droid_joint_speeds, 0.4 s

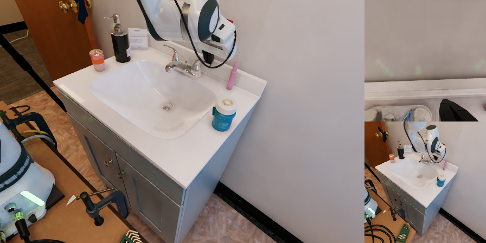R joints -38 28 27 -117 -36 167 66, 669 -106 60, 45 0 -89, -2 -100 -1, 0. Camera 37 -415 432, 59 38 -71, 60 -80 7

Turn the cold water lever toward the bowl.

[0.00, 0.00, 0.00, 0.00, 0.00, 0.00, 0.00, 1.00]
